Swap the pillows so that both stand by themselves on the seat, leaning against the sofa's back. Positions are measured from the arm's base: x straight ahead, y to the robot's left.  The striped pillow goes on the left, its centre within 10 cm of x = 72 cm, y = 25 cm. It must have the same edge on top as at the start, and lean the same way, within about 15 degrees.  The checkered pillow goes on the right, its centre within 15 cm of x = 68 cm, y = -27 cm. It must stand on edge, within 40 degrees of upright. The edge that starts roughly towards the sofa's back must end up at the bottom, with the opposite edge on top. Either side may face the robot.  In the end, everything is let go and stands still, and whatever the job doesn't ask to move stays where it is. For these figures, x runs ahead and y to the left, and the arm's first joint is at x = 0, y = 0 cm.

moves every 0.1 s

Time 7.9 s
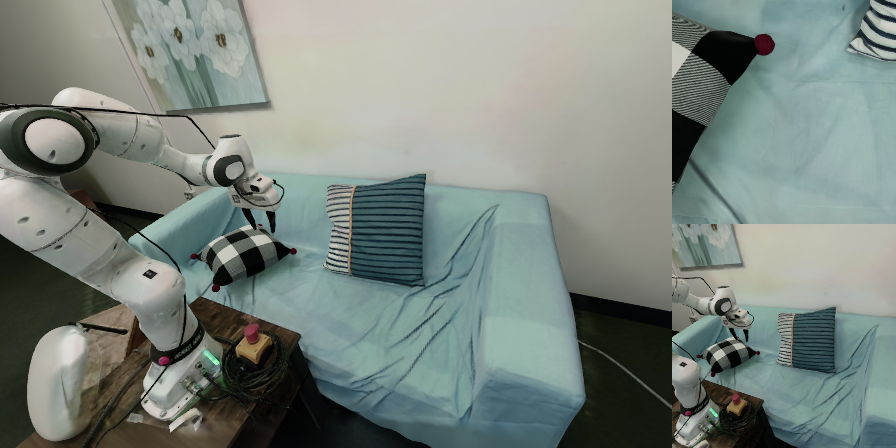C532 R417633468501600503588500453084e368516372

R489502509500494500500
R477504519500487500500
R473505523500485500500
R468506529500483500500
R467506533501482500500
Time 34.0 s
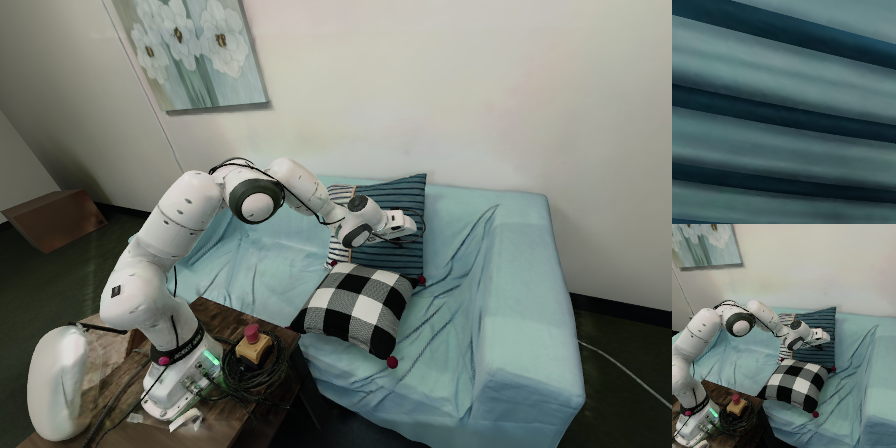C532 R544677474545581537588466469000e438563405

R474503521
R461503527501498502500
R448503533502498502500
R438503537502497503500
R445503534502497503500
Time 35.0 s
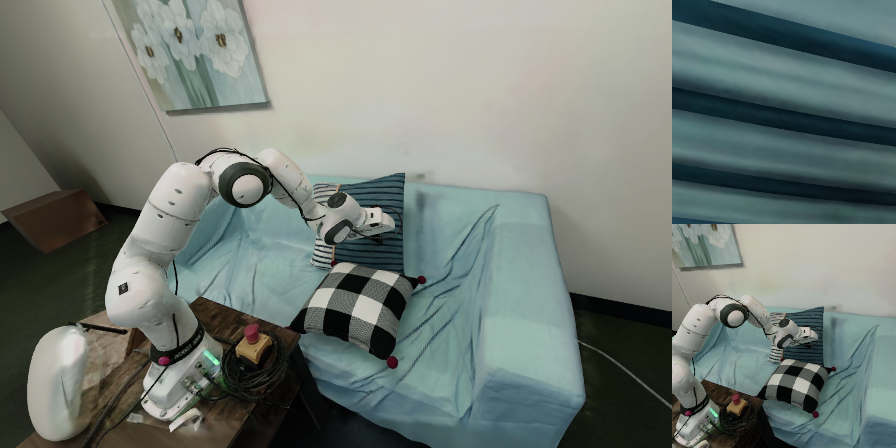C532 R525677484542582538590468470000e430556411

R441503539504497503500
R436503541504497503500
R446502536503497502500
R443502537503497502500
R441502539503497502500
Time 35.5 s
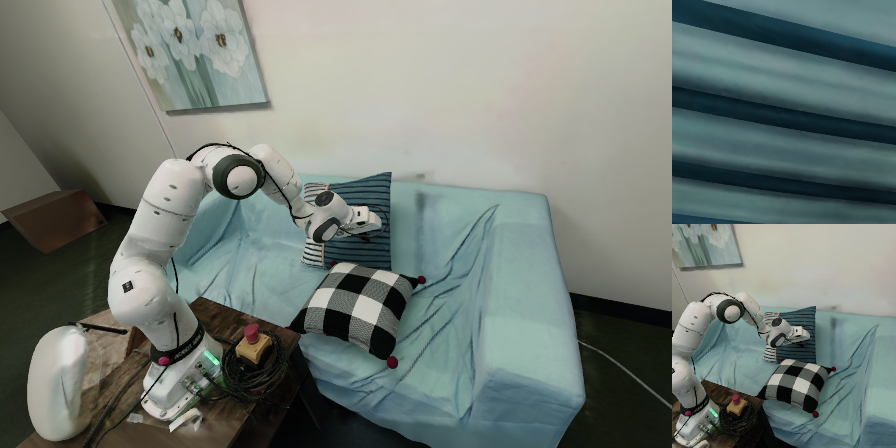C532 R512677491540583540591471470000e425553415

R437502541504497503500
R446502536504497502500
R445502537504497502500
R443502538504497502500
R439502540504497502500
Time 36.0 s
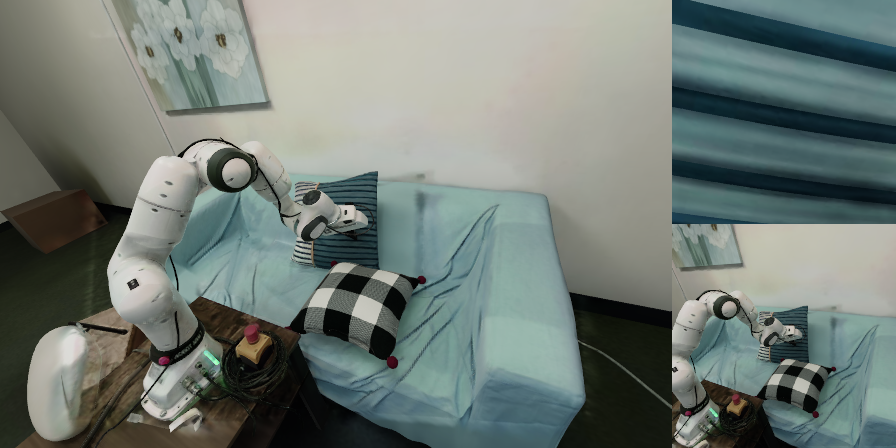C532 R499677498537583541592473471000e420550419

R448502535503497502500
R446502537504497502500
R444502538504497502500
R440502539504497502500
R449502535503497502500
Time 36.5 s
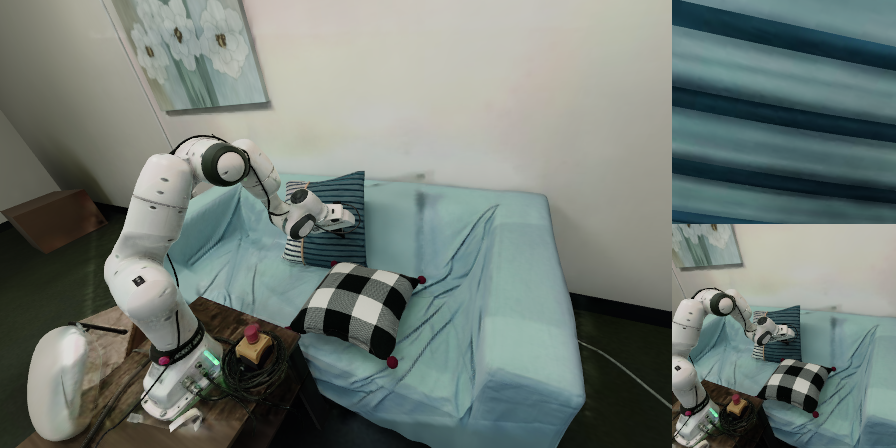C532 R486678505535583543593475472000e414549423

R447502536504497502500
R446501537504497502500
R442501539504497502500
R451501534504498502500
R448501536504497502500
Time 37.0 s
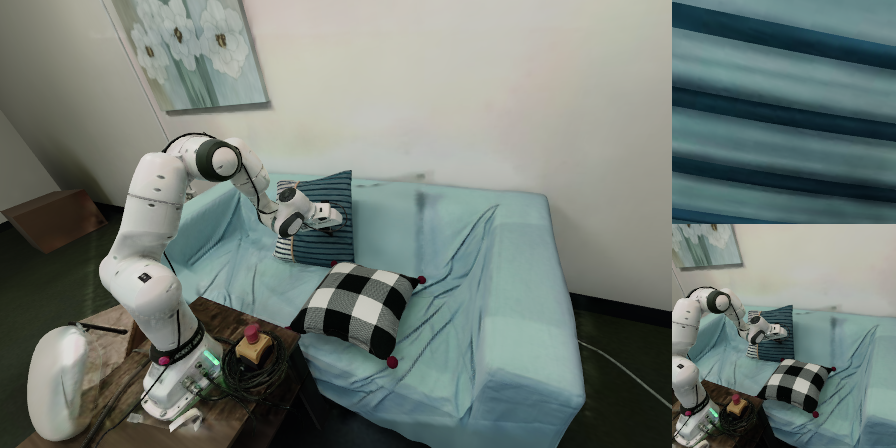C532 R473678511533583544594478473000e407547427

R447501537504497502500
R444501538504497501500
R453501533503498501500
R451501535504497501500
R449501536504497502500
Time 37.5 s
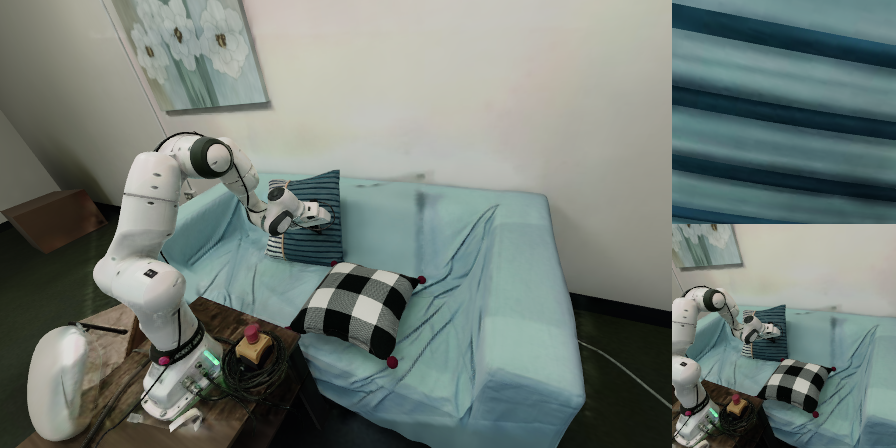C532 R460678518531583546594480474000e400547430

R446501537504497502500
R456501532504498501500
R453501534504498501500
R451501535504497501500
R448501537504497501500
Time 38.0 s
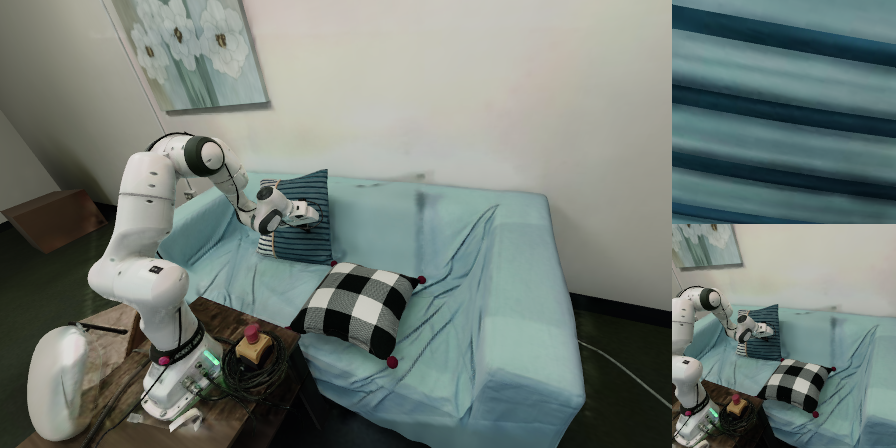C532 R446678525528583548595482475000e393547434

R460501532503498501500
R462501532503498501500
R467501530503499501500
R471501528503499501500
R474501526
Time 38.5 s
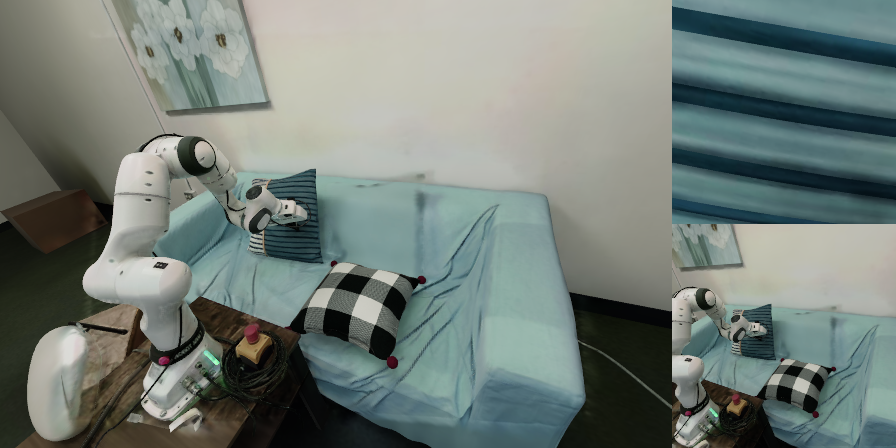C532 R433677532526583550596484477000e385547436

R477502525
R484502521
R486502519
R489502518
R489502516502500501500
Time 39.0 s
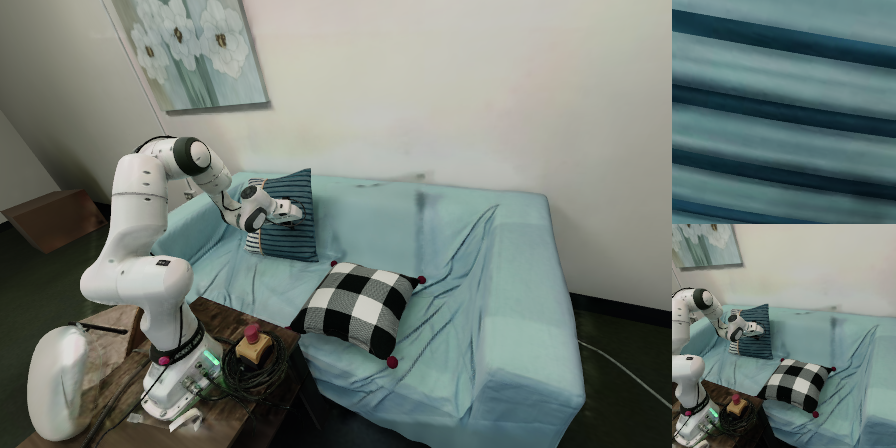C532 R427677536525583550596485477000e381548438

R489502516
R489502516
R488502516
R489502515
R491502514
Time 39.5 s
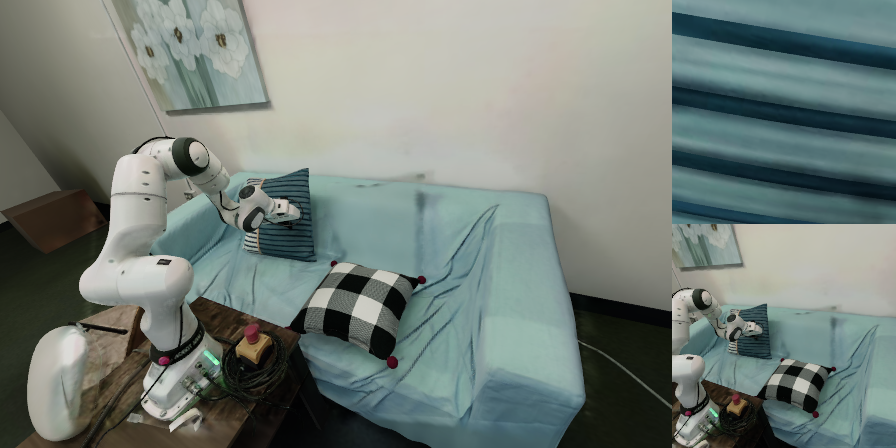C532 R424677537525583551596486477000e379549438

R494502513
R496503512
R498503511
R498503510
R498503509
R498503509
R498502509
R494485494
R489468478
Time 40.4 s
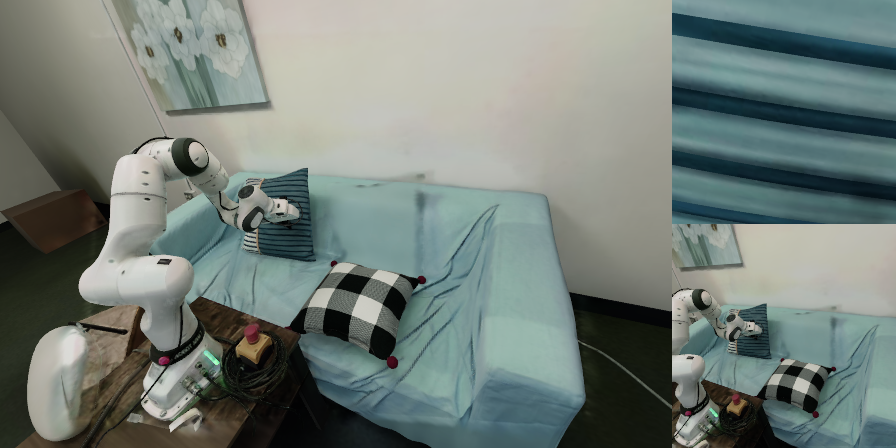C532 R423677538525582551596486477000e379548438

R494457459500501501540
R500448441500503502540
R513458433498506503540
R522471431497507504540
R527484435496508505538
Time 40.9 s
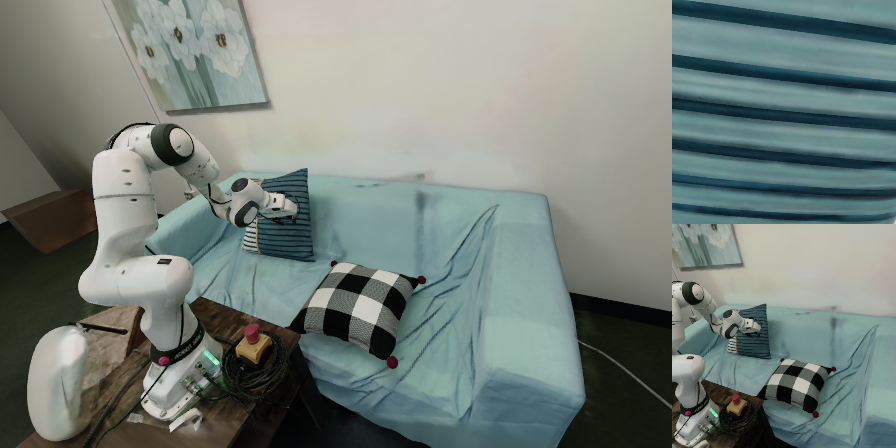C532 R427664525526582550595487471069e378537427

R520492449496506504522
R519495454496505505507
R518496457496505505500
R522496454496506505500
R517495461497504504500
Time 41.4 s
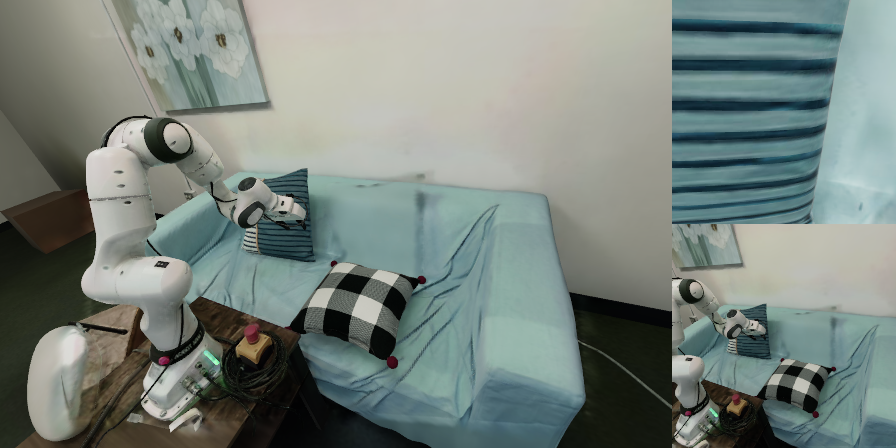C532 R438664511527586544592490463083e383532421

R518494460497505504500
R519494459497505505500
R522494456497505505500
R517494462498504504500
R518494461497504504500
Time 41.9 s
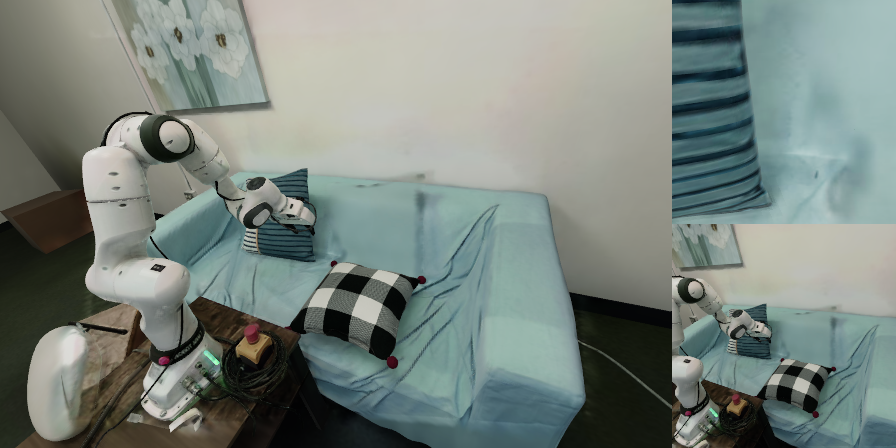C532 R448664500527588539588493454083e387530416

R518494460497503504500
R521494457497504504500
R517494463497502503500
R518493462497502503500
R518494461497503504500
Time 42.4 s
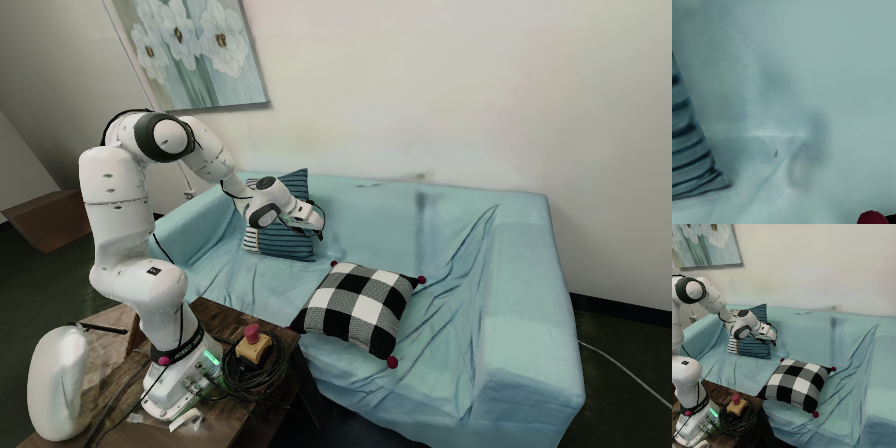C532 R456664490527590535585495447083e390528412

R522494456496504504500
R518494462497502503500
R519494461497502503500
R519494460497503503500
R523494457497504504500
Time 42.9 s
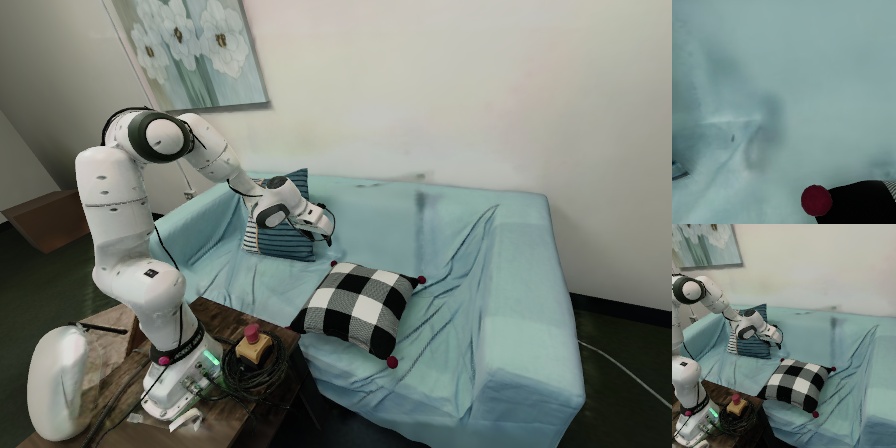C532 R466664479525592530580497441083e393527408

R517494464497502503500
R518494463497502503500
R519494463497503503500
R523495460497504504500
R518495467498503504500
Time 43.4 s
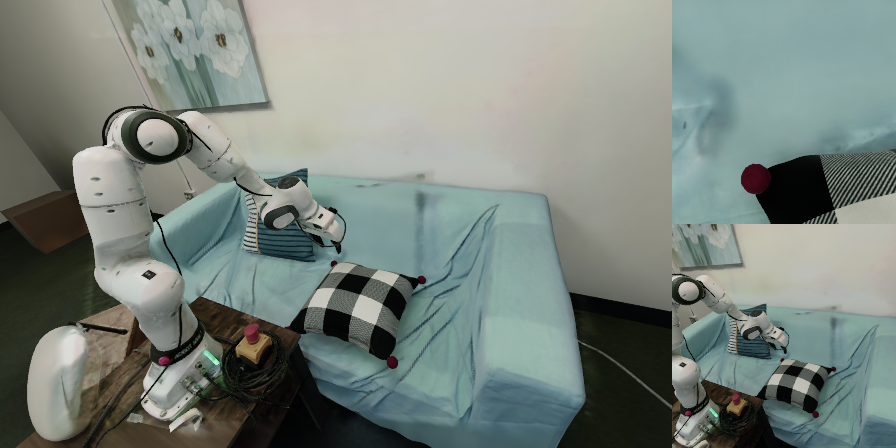C532 R476664464524594524575498434083e395526404

R518494465498502504500
R518494463498502503500
R520494458497502503500
R515495466498500503500
R512495463498499503500
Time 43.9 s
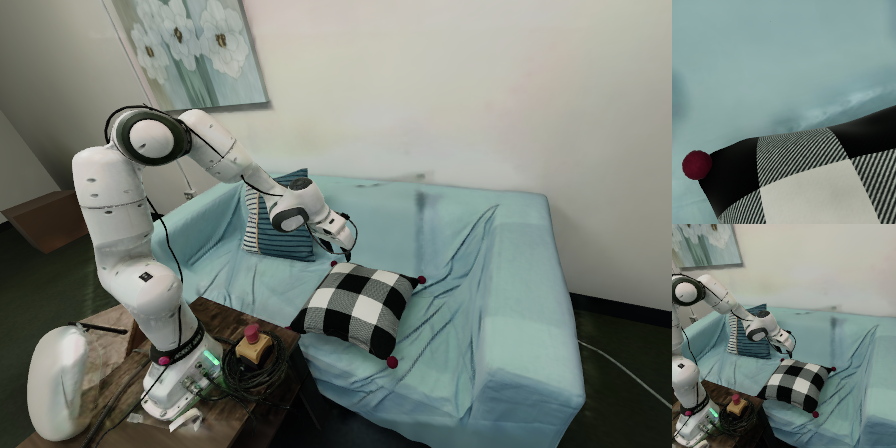C532 R484664452522595520570499429083e398526401

R510495461498498503500
R510495455498498503500
R506495463499497503500
R503495460499496502500
R499495457499495502500
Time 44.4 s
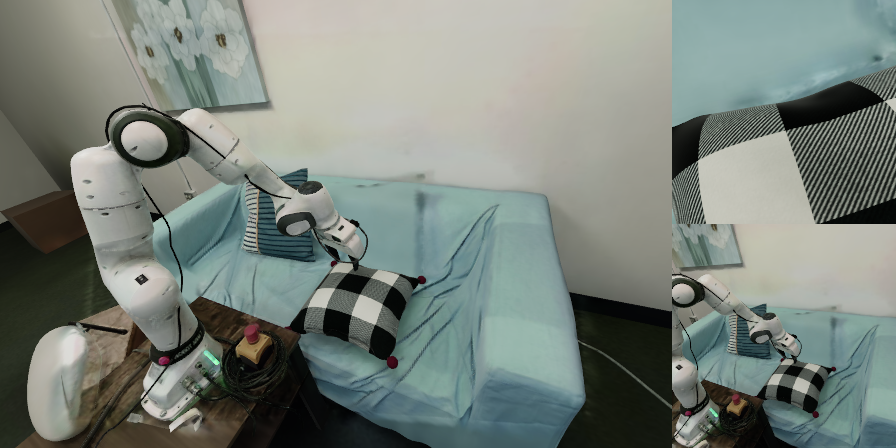C532 R489664439519597517570499429083e399525398

R496496451499494502500
R493496459500495502500
R489496458500494502500
R485496457501492502500
R483496453501491502500
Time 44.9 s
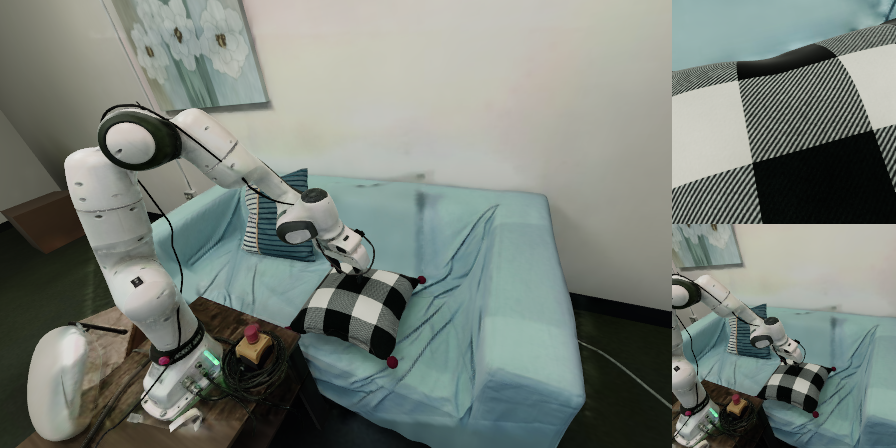C532 R490665423517597516573498432083e400524393

R484495461502493501500
R482495460502492501500
R479495460502491501500
R476496455502489501500
R478495464502491500500
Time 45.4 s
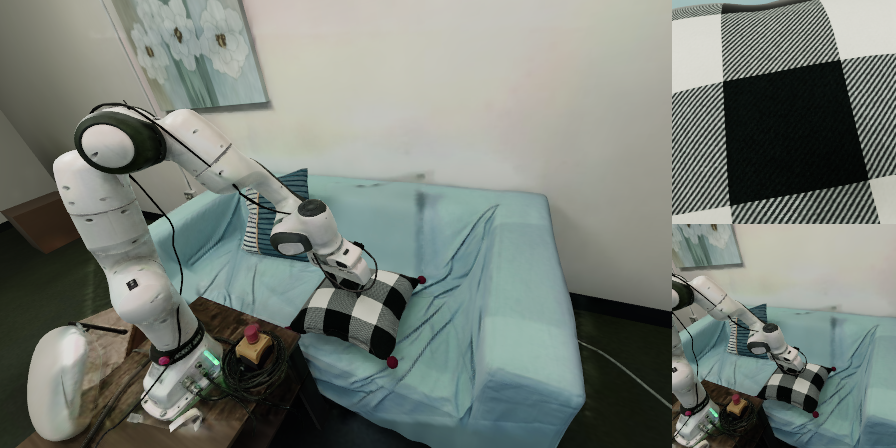C532 R487665408514598516579499439083e398522387

R478495463502491500500
R477495462503490500500
R477496459503489500500
R479495465503491500500
R480495468503492500500
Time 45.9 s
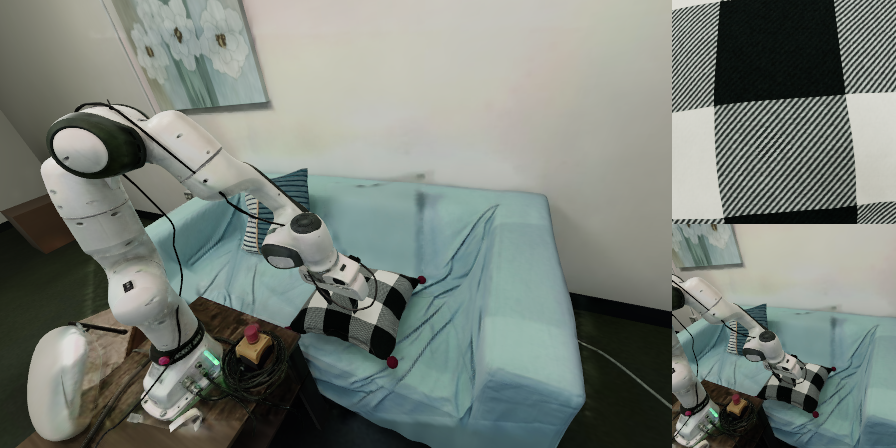C532 R482666394511598517584500446083e396520381

R482494474503493499500
R483495478502493499500
R484495481502494499500
R485495484502494499500
R486495486502494499500
